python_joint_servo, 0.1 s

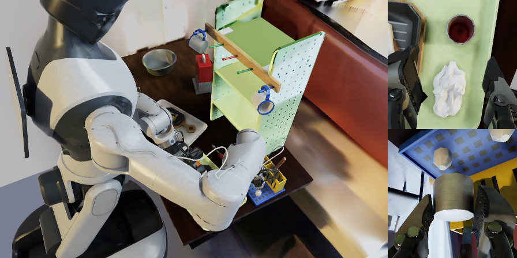R joints 0 -30 -20 -96 -134 -57 -13, 453 -340 82, 27 -11 -96, 51 86 5, 40. L joints 58 -85 -15 -102 66 7 -61, 217 -195 92, 17 -61 -77, -95 -31 4, 59. Camera -40 -735 1077, 31 57 -76, 88 -47 0
right.servo_j([0.009, -0.528, -0.346, -1.680, -2.336, -0.990, -0.226])
right.gripper.move(0.040)
left.servo_j([1.018, -1.481, -0.257, -1.778, 1.145, 0.114, -1.057])
left.gripper.move(0.059)

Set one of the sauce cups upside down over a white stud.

right.servo_j([0.030, -0.540, -0.404, -1.670, -2.310, -0.967, -0.184])
right.gripper.move(0.000)
left.servo_j([1.029, -1.491, -0.235, -1.746, 1.167, 0.117, -1.021])
left.gripper.move(0.060)
